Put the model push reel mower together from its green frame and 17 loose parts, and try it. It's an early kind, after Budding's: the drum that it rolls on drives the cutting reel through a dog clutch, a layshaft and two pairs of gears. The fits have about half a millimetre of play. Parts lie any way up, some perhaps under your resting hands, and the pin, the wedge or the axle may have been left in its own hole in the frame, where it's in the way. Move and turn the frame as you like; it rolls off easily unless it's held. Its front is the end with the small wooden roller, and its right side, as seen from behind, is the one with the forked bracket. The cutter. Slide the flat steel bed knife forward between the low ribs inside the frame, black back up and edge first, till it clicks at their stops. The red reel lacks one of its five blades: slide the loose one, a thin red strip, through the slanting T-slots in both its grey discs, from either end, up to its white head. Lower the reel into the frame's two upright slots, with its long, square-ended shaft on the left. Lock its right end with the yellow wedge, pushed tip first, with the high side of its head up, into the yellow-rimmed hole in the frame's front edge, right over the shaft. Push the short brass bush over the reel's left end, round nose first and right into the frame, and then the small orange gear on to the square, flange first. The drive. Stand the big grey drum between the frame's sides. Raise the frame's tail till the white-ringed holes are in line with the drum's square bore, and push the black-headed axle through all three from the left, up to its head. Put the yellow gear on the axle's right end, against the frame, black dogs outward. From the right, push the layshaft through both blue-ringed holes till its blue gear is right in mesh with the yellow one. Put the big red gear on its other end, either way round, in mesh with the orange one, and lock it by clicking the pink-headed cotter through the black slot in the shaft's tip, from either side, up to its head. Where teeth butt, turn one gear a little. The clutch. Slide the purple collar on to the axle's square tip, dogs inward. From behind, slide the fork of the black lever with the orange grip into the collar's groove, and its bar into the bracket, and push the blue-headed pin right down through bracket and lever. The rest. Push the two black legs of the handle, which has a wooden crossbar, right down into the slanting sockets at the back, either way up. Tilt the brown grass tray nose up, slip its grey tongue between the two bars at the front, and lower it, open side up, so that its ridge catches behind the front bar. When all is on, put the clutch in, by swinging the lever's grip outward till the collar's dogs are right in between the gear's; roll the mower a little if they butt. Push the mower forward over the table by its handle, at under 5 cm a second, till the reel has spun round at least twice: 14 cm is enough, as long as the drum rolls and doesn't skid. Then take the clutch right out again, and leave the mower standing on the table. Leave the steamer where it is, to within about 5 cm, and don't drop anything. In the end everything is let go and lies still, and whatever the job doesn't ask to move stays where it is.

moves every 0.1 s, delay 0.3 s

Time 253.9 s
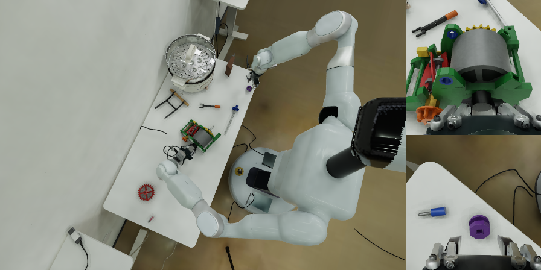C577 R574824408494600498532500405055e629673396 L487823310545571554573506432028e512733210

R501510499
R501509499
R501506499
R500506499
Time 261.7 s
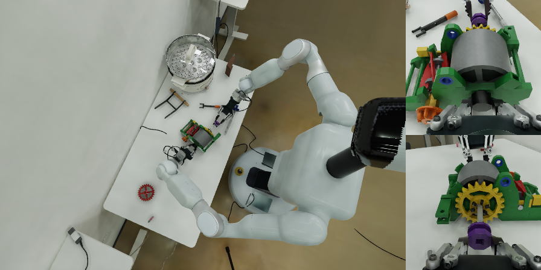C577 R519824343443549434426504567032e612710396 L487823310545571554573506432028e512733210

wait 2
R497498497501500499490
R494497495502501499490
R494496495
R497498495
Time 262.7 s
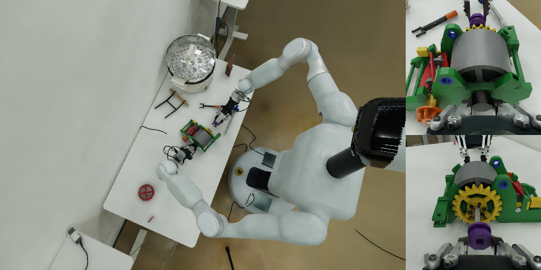C577 R517823342442551436427503569032e612709396 L487823310545571554573506432028e512733210

R496500493
R496499495
R497499496
R498499498
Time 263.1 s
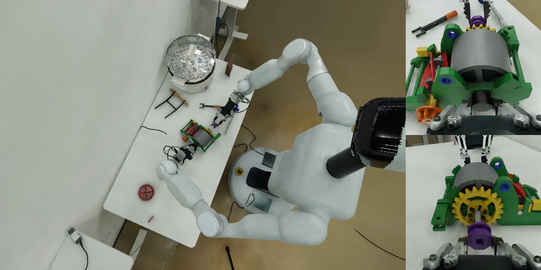C577 R516823341443551436427504568032e612710396 L487823310545571554573506432028e512733210

R498499498
R498499498
R498499498
R498499498
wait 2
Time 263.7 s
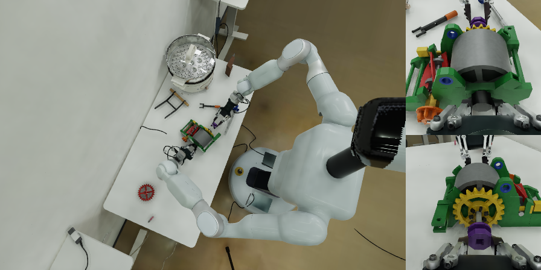C577 R515823340443551436427504568032e611710396 L487823310545571554573506432028e512733210

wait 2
R497499497
R495498495
R496498496
R496498496
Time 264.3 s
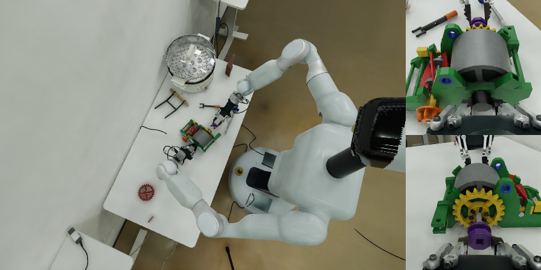C577 R515823339443551436427504568032e611710395 L487823310545571554573506432028e512733210

R495498495
R494498494
R495498494
R495498495
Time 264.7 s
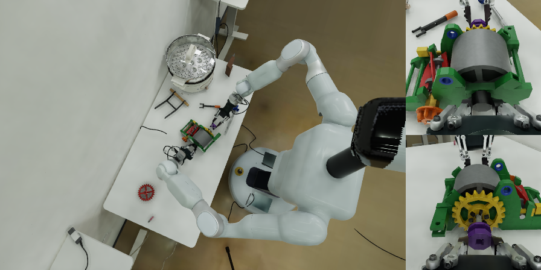C577 R513823338443551436427504568032e610711395 L487823310545571554573506432028e512733210

R497498497
R498498498
R498498498
R498498498
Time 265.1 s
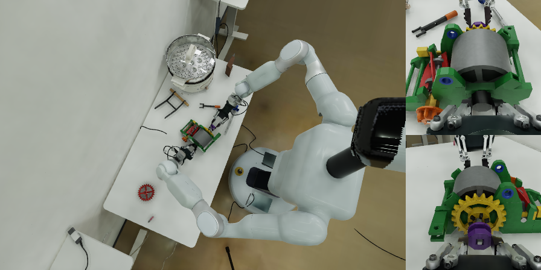C577 R512823336443551436427504568032e609711395 L487824310545571554573506432028e512733210

R499498499
R499498499
R499498500
hold
R499499500500500500518
R499499500500500500518
R499499500500500500515
R504505501500500498505
R505505501
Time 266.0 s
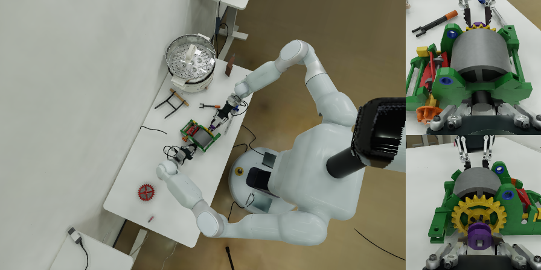C577 R511821336442550436427503568044e609711395 L487823310545571554573506432028e512733210

R504505501
R502503501
R506498506
R510493512
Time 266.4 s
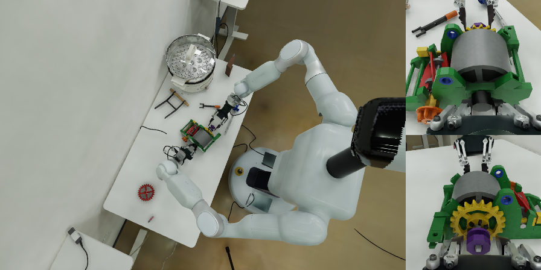C577 R511822336443551436427504568048e609710395 L487823310545571554573506432028e512733210

R517489521502500500500
R521488526503499501500
R515491519
R516495520503500500500
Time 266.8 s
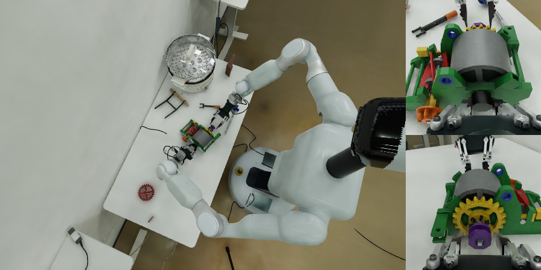C577 R515820339444552436426504568048e612708396 L487823310545571554573506432028e512733210

R522497522505498500500
R524498529506498500500e529494503
R524498529506498500500e530495502
R523497529505499500500
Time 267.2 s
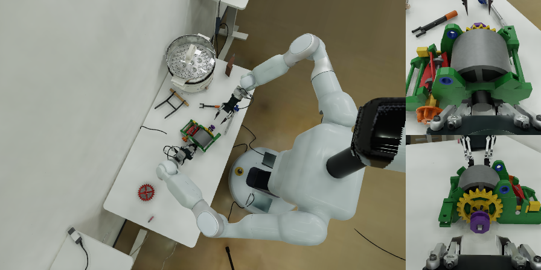C577 R525818349445556437424499565048e622704398 L487823310545571554573506432028e512733210

R525497528505499499500
R524497529506498500500
R524497529506498500500
R524497529506498500500
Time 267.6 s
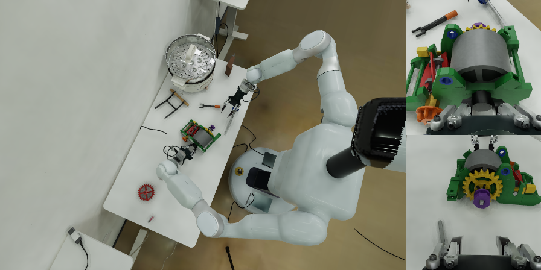C577 R533818359448560440422495563048e630702399 L487823310545571554573506432028e512733210

R524497530506498500500
R524498530506498500500
R524498529505498500500
R524498529505498499500e523499496
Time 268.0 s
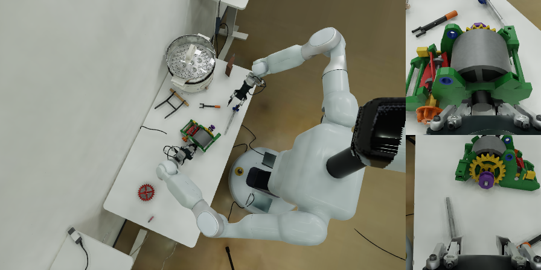C577 R544818369451566443420490559048e639699398 L487823310545571554573506432028e512733210

R525498530506498499500e523500496
R524498530506498500500
R525499529506498500500
R522499527505498500500
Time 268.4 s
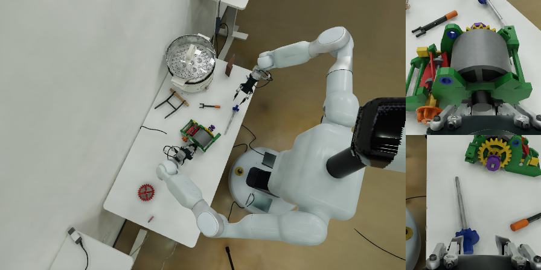C577 R555817381454571447416486553048e647697397 L487823310545571554573506432028e512733210

R516498522504498500500
R513499518503499500500
R511499515503499500500
R511500514503499500500
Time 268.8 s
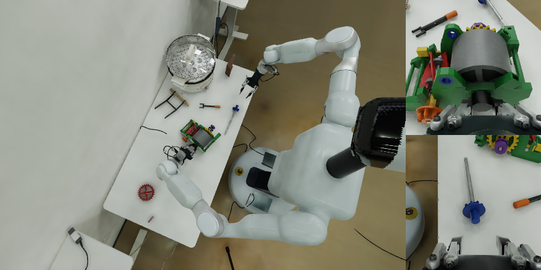C577 R563818390457575450414484549048e652697396 L487823310545571554573506432028e512733210

R508499511
R505499508501500500500
R503503504
R501505501
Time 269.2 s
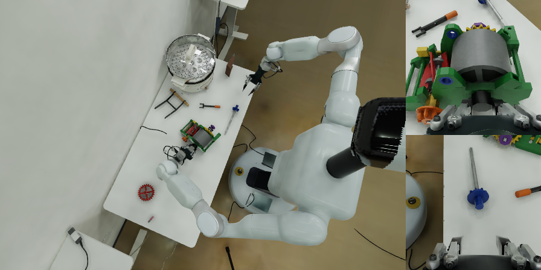C577 R567818395457576451414482547048e653696396 L487823310545571554573506432028e512733210

R501507500
R500508499
R500508499501499500500
R500505498
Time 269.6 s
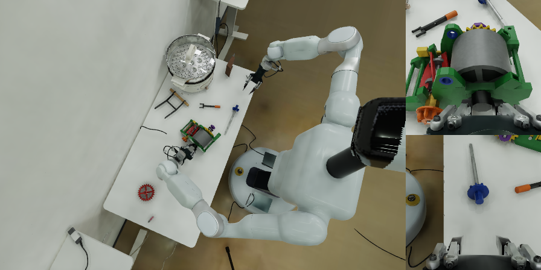C577 R567820396457576452414482548048e653696396 L487823310545571554573506432028e512733210

R500501499
hold
hold
R499499494502498506490
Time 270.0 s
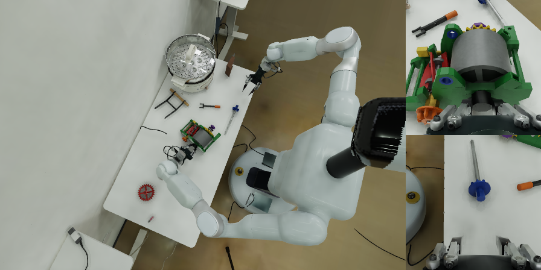C577 R567821396457577452414481547048e652697396 L487823310545571554573506432028e512733210

R498499489504495512490
R502499486505495514492
R503499487506496514500
R504499486506496513500
